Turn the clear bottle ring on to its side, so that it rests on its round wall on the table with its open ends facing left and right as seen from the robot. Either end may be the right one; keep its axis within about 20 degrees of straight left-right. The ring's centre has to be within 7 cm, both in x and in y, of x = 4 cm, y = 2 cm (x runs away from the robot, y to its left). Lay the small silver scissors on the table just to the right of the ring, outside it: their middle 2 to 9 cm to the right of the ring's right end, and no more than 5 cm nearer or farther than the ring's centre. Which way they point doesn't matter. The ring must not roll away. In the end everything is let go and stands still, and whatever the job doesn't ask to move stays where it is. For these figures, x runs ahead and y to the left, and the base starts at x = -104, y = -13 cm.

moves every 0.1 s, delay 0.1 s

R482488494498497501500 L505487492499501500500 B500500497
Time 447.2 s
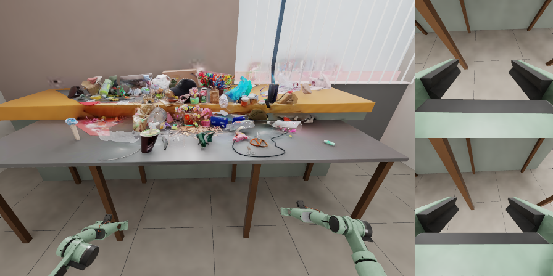C528 R607690412499567575600502499076e611646272 L388699400500565576600502497077e383648258 E500528

R468475489497495501500 L510474482
R462471487497494502495 L511472479498502499500
R463471488497494502495 L511472479498502499500e487498491
R464472488497494502493 L511471480498502499500e487498493
R463472488497494502500 L511471479
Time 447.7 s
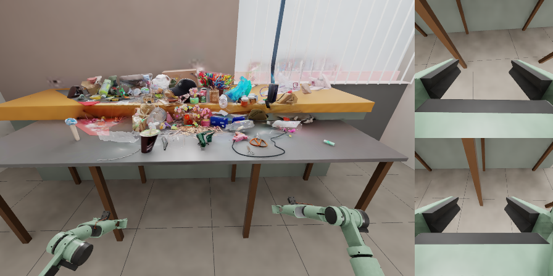C528 R588678405489571569599506509071e606646274 L393685392503567574600502494077e381647255 E500528

R462471488497494502495 L511471480499502499500
R462471488497493502500 L511472480498502499500e492498499
R463471488496493502495 L511471480498502499500
R463470489497494502500 L512471480
R462470489497494502500 L512471480498502499500
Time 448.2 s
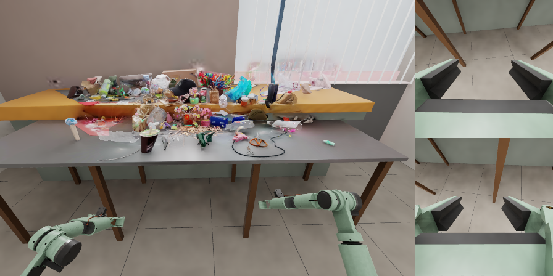C528 R566663397477575562597511522064e599644282 L399669382505569572600503491077e378647255 E500528

R462472488497494502500 L512470480498502499500e497499511
R462471489497494502494 L512469481498502499500
R462471489497494502494 L512471481498502500500
R462470489497494502493 L512470481499502499500
R461471489497494502500e490472513 L514473484497501500500
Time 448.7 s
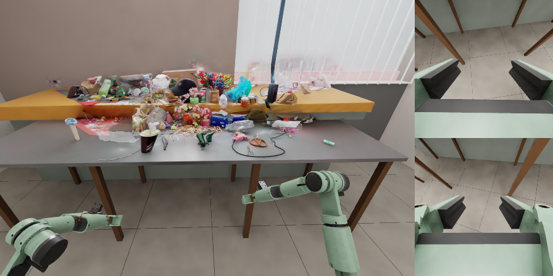C528 R543648389466578553593518533058e588638293 L405653372507572569599503487077e380645261 E500528

R480481495498497501500e504475503 L508481487499501499500
R480481495498497501500 L510482490498500499500e582477487
R486486497 L506487488499501498500e543477480
R496494500 L507490493501501495500
R486487496499498501500e505480502 L504489489498500500500
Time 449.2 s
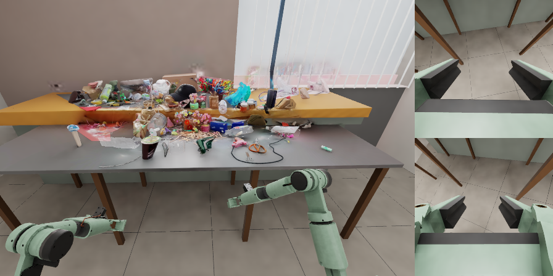C528 R530650384461579547590522538056e585635294 L408655367509573567599502485077e403646256 E500528

R486487497e508478502 L505486490500501499500e491477483
R481481496498496501494 L508482490499501500500
R486487497498498500494 L504485487499501499500
R478482494498497501500 L508482490499500499500e510474485
R486487496e505476500 L504485487499501499500
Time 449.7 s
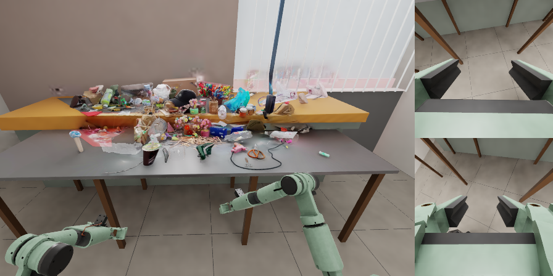C528 R519657381457580542587525542050e583639293 L410661363509574566598503483077e399650249 E500528

R479482494499497501500e504474505 L509482489499501500500
R487487498 L504485487499502498500e484473482
R479482495498496501500 L507482490500501499500
R487486497498498501500 L502485487499501499500
R479481495498497502495 L509482488499501499500e505472485
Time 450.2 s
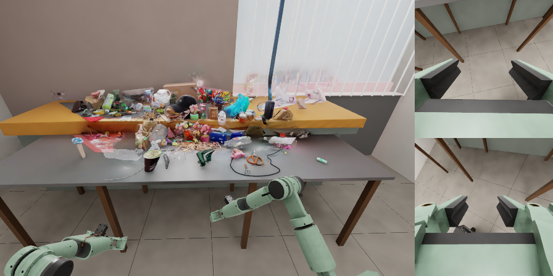C528 R506655378451579536583529548050e582633294 L415659359512575565598502480077e396642242 E500528

R486487497499498500495e506474505 L504484487499501499500
R479482494499497501500e504472509 L507482488499501499500
R486486498 L504484488498501499500e483472488
R479482495498496501500 L508481488499501499500e491472487
R486487497498497500500 L503484489499501499500
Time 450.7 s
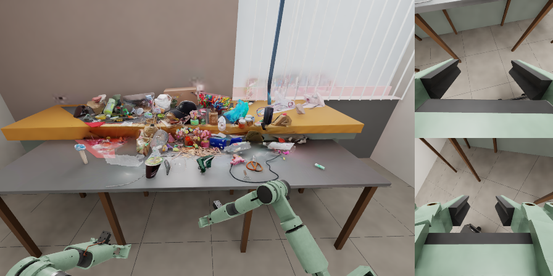C528 R496665374448580530579532552045e581637296 L416668354512576564598502480077e395646236 E500528

R479481495498497501500 L508482488499501499500
R485487498e505475508 L504485489499501499500e486474489
R497494501e511487506 L502491494e483485495
R505499505 L499497498
R504500504
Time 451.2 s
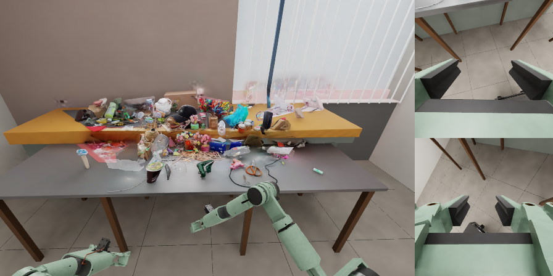C527 R491671366446580526576534555045e583639293 L420674344513576563598501478077e394648226 E500528

R503500504 L501499498
R503500504 L501499498
R502500502 L501500498
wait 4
E500584
E500584
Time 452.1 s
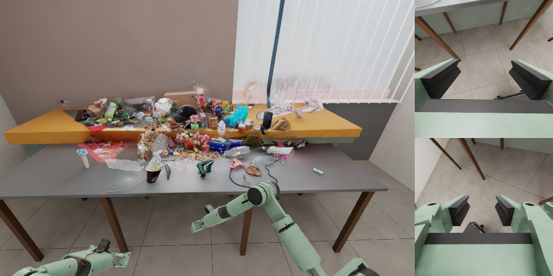C527 R491672367446580526576534555045e583639293 L420675344513577563598501478077e394648225 E500532

E500538
E500506
hold
B505501500
B509503499
B514505500
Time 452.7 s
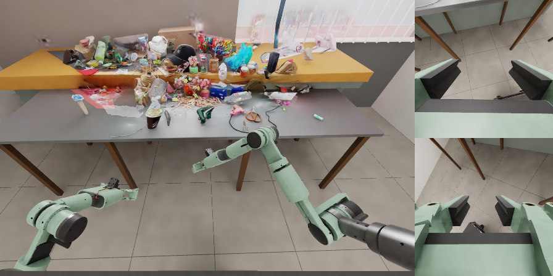C544 R488664371446580526577534554045e579632297 L417667349514577563597501477077e390641231 E500545

B517506500
B518507500
B519507500
B519507500
B519507500
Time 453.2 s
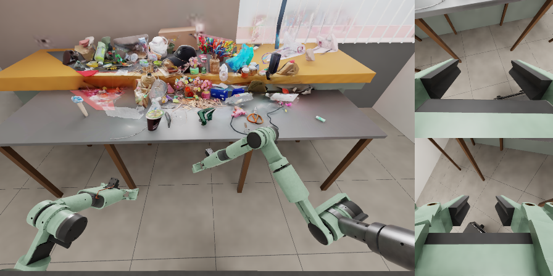C545 R493667368446580526577534555045e584634294 L422670345514577563598501478077e395643227 E500545

B519507500
B519507500
B518507500
B518506500
B518506500
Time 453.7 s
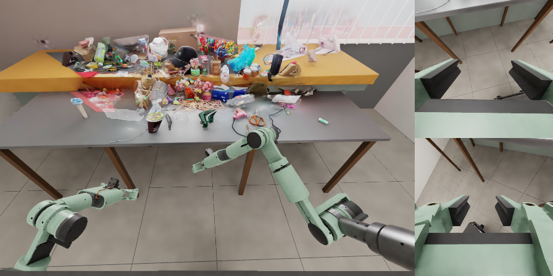C544 R489663369446580526577534554045e580631295 L417666347514577563597501477077e390640229 E500545

B518506500
B519507500
B519507500
B519507500
B519507500
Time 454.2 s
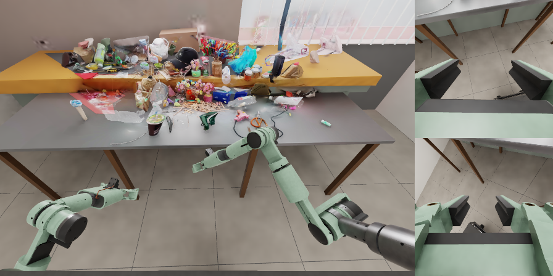C545 R488662372446580527578534553045e578630297 L416665350515577563597501476077e388639232 E500545

B519507500
B518507500
B518507500
B518507500
B519507500
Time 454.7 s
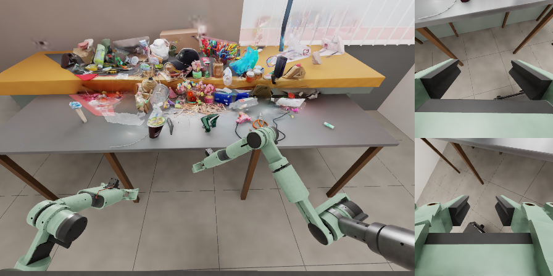C545 R489665370446580527577534554045e579633295 L417668348514577563597501477077e390642230 E500545

B519507500
B519507500
B519507500
B519507500
B518507500
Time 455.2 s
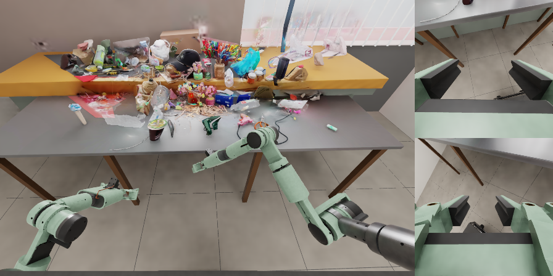C545 R491667368446580526577534554045e582634294 L419670346514577563597501477077e392644228 E500545

B518506500
B518506500
B519506500
B519507500
B519507500
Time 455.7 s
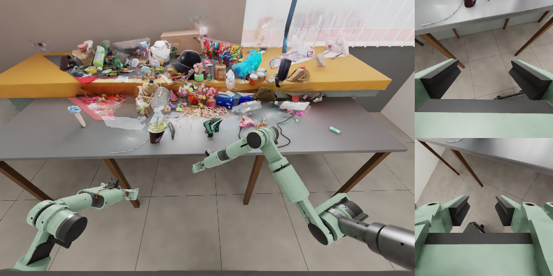C545 R491669366446580525576534555045e583636293 L420671342513577563598501479077e395645224 E500545

B519507500
B519507500
B518507500
B518507500
B518507500
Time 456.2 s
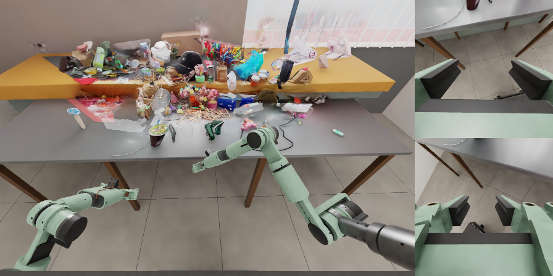C545 R493669367446580526577534554045e584636293 L422672345514577563597501477077e395645227 E500545

B519507500
B519507500
B519507500
B519507500
B518507500
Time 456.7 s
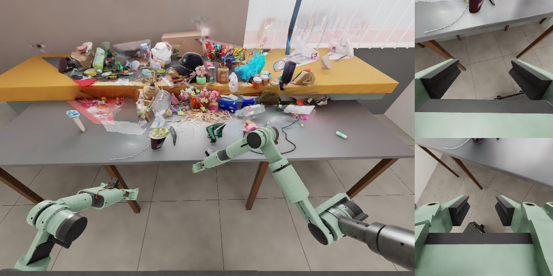C545 R490665369446580526576534555045e582632296 L419668347513577563598501478077e393641228 E500545

B518507500
B518506500
B519506500
B519506500
B519507500
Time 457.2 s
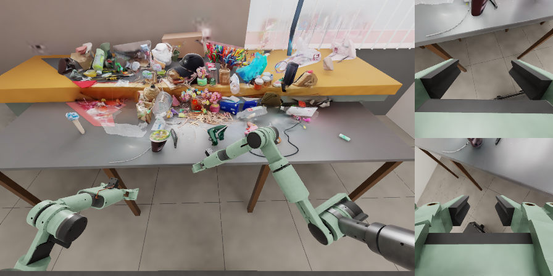C545 R488665366446580526577534554045e579633292 L416668344514577563597501478077e390642225 E500545

B519507500
B519507500
B519507500
B518507500
B518507500
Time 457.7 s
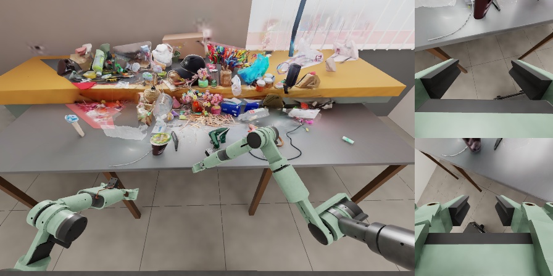C545 R490665368446580526577534554045e581632294 L418668346514577563597501478077e392641227 E500545

B518507500
B519507500
B519507500
B519507500
B519507500
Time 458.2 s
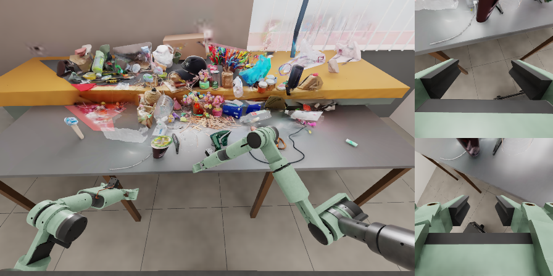C544 R490665372446580526577534554045e581632298 L419668350514577563597501477077e392641232 E500545

B518507500
B518507500
B518506500
B519506500
B519506500
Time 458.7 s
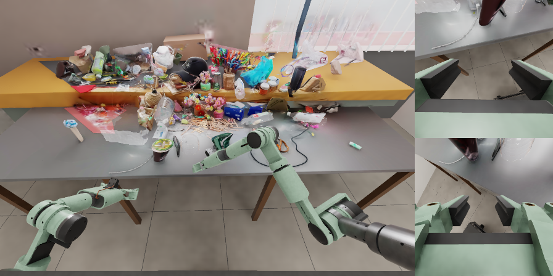C544 R489664368446580526577534554045e580631294 L418667346514577563597501478077e391640227 E500545

B519507500
B519507500
B518507500
B518507500
B518507500
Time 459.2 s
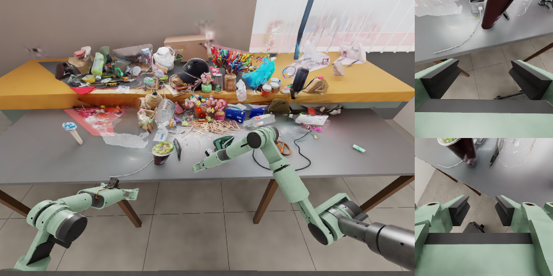C545 R490667366446580526577534554045e581635293 L418670344514577563597501478077e391644226 E500545

B519507500
B519507500
B519507500
B519507500
B519507500
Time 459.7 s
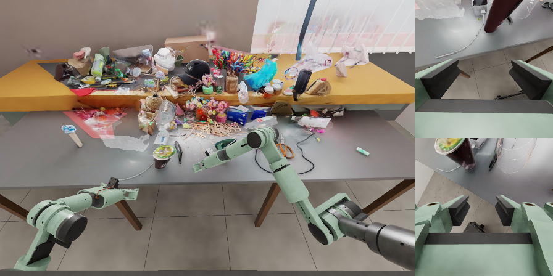C545 R490665372446580526577534554045e581633297 L419668350514577563597501477077e391642232 E500545

B519507500
B518507500
B518507500
B518507500
B518506500
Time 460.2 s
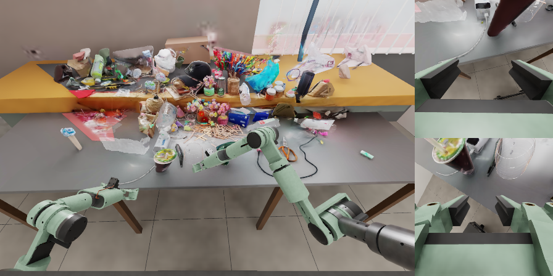C544 R491665371446580527577534554045e581632297 L419667350514577563597501477077e392641232 E500545

B519506500
B519506500
B519507500
B519507500
B519507500
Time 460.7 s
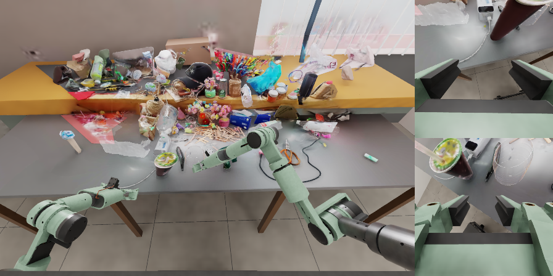C545 R489667369447580527578534553045e579634293 L417669348515577563597501476077e388643229 E500545

B518507500
B518507500
B518507500
B519507500
B519507500
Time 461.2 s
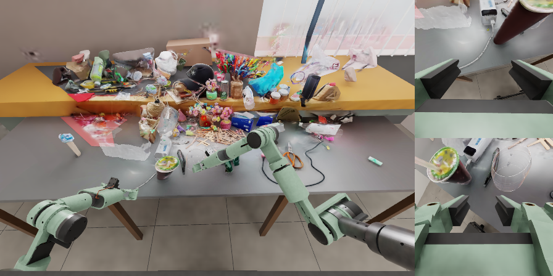C545 R491667369446580526577534554045e583634295 L420669346514577563598501478077e394643228 E500545

B519507500
B519507500
B518507500
B518507500
B518506500
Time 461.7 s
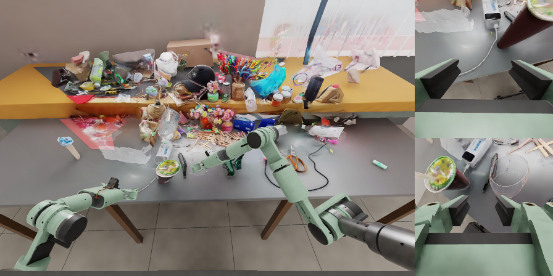C544 R492662371446580526577534554045e583630297 L420665349514577563597501477077e393639231 E500545

B519506500
B519506500
B519507500
B519507500
B519507500
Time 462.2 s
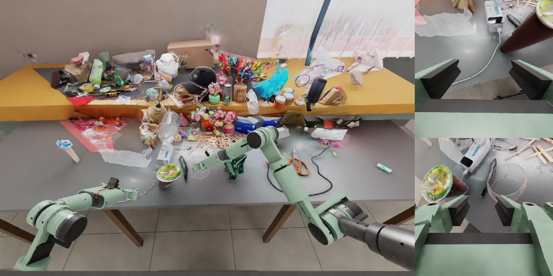C544 R486665372446580527578534553045e576633297 L414668351515577563597501476077e385642233 E500545

B518507500
B514505500
B509504500
B505502500
hold
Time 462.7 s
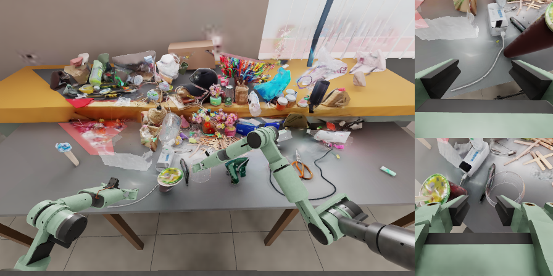C545 R491667367446580527577534553045e582634292 L419670345514577563597501477077e392643227 E500545

hold
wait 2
R498504503500496500500
R496509505500491501500
R497511506500490501500
R498507505500494500500
